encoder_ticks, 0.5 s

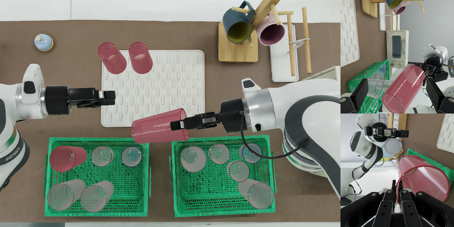R joints 8 -2 6 -117 74 104 -24, 482 -40 334, -13 93 -34, 10 -33 -94, 6. L joints 0 2 -10 -120 -83 106 31, 558 121 285, 7 -97 -24, 0 -24 97, 87. Camera 453 -16 879, 11 -2 -99, -1 -100 2
2136,2022,2121,722,2892,3226,1778,6,2044,2076,1933,683,1099,3253,2401,87

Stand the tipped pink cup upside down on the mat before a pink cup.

2135,2113,2121,770,3027,3203,1728,0,2061,2053,1947,611,995,3165,2471,87
